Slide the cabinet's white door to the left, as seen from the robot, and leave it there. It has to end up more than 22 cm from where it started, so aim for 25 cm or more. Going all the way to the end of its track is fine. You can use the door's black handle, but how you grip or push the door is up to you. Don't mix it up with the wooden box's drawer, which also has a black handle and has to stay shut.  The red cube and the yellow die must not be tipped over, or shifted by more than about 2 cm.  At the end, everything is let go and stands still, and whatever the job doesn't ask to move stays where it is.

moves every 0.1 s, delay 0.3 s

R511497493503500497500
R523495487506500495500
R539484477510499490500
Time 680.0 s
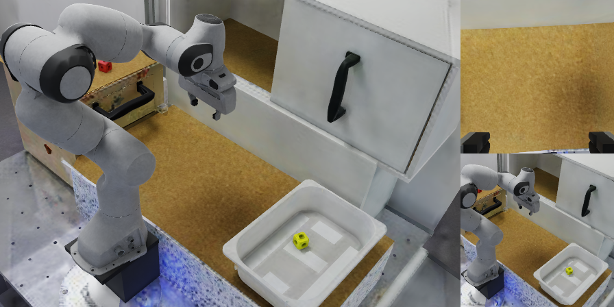C541 R493720552499600499573500431079e416633468

R550475469514498487500
R554468465516498485500
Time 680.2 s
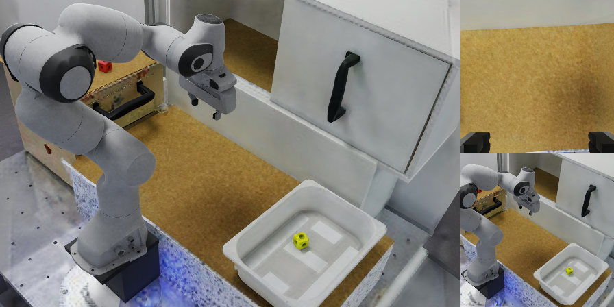C541 R494719552500600500573500431078e416633468

R554463465517498484500
R553462467516498483500
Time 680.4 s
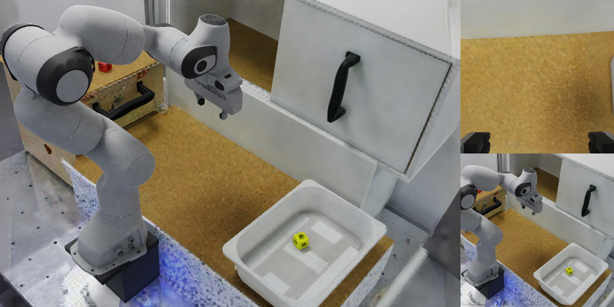C541 R500717550504600505572501431078e415634467

R553461470516497483500
R555461472515497484500
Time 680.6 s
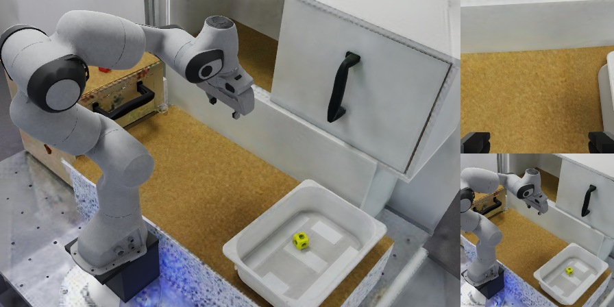C541 R509712545511598514573502431078e413635464

R556462474515497484500
R558462476515498484500
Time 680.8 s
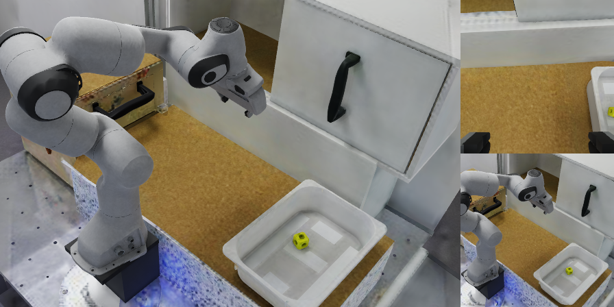C541 R517706541519596523573502432078e411637462

R559462480515498485500
R560463486516497486500
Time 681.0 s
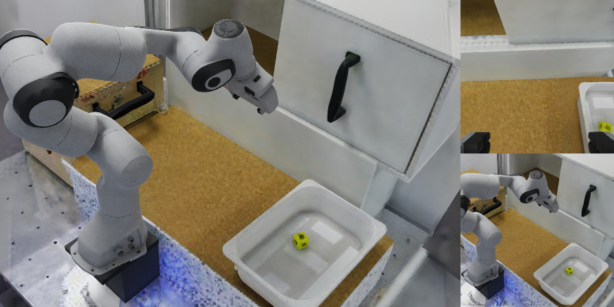C541 R526700536527591531574501433078e411638460

R562463490516497486500
R565464492516497486500
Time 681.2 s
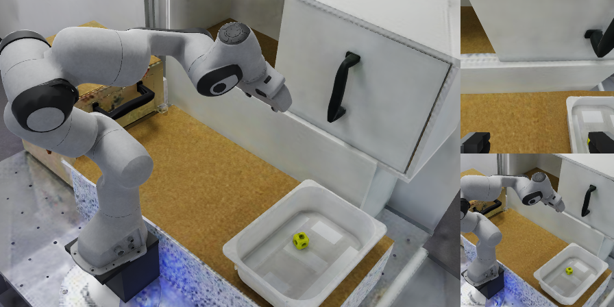C541 R534693531535586538574500433078e413638458

R566464493515497486500
R561467496514497487500
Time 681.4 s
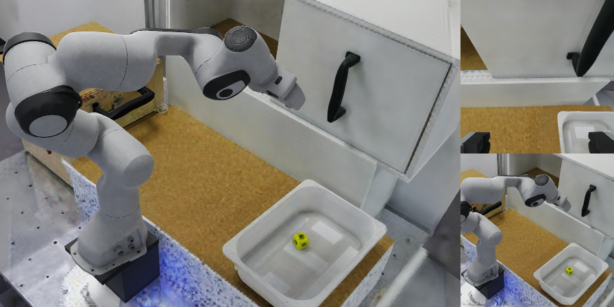C541 R542687528541579546574500433078e416638455

R556470498512498488500
R544477500509498491500
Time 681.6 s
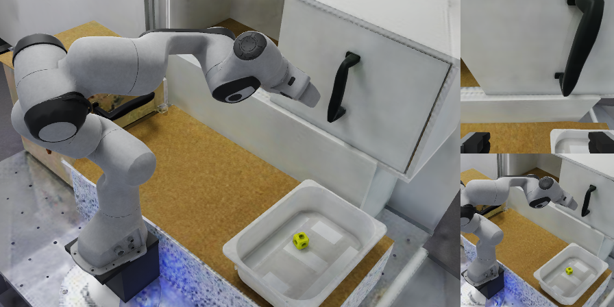C541 R551681526546571553575500434078e422638453

R534482502507498493500
R522490503504499495500
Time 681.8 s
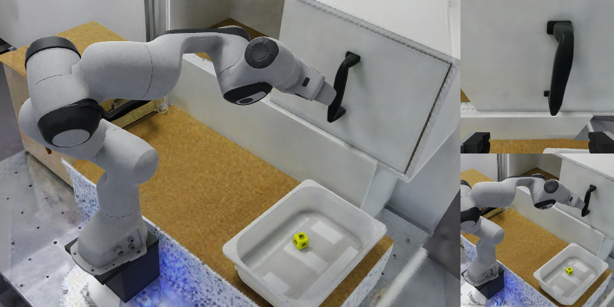C541 R560676524550564558576500435078e428639450

R513495503502499497500
R507499503
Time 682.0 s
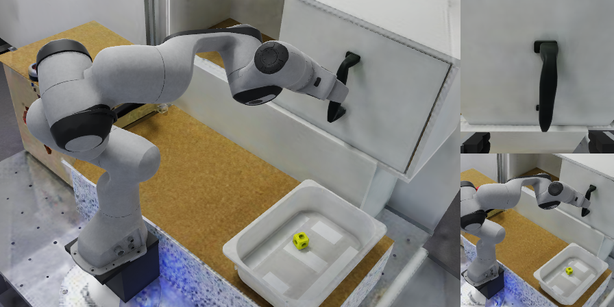C541 R566673524553558562576500435078e433639449

R505500503
R505501503
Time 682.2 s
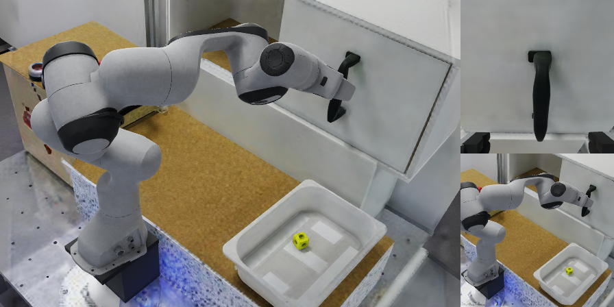C541 R569671524554556563576500435078e436639448

R504501503
R504502503
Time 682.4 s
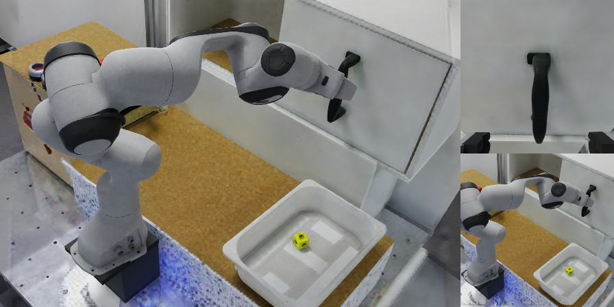C541 R569670524554555563577499436078e436640448

R504502503
R504502503
R504502503
R504502503
R504501503
R503501502
R502500501
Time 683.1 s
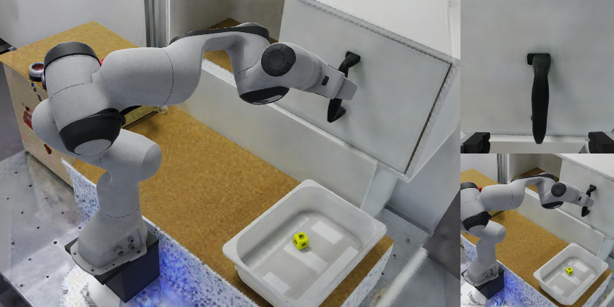C541 R569670524554555564577499436078e437639448

hold
hold
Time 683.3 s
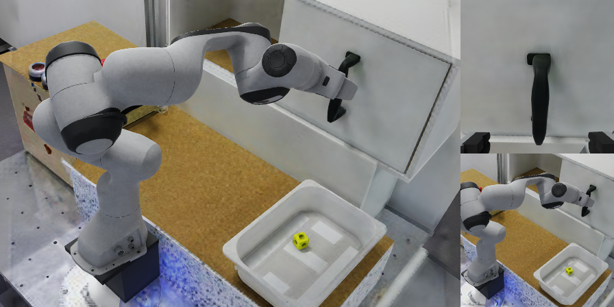C541 R570671524554555564577499436078e437639448

hold
R509504511
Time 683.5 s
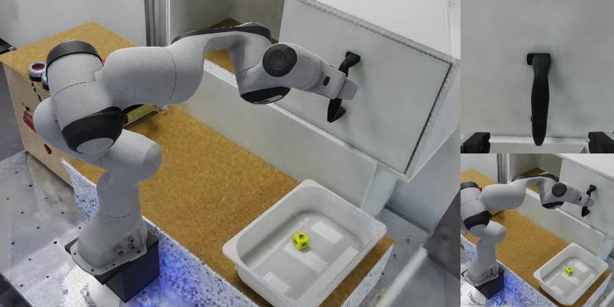C541 R570671524554555564577499436078e438639448

R518509523500501500500
R519510525
R524512530
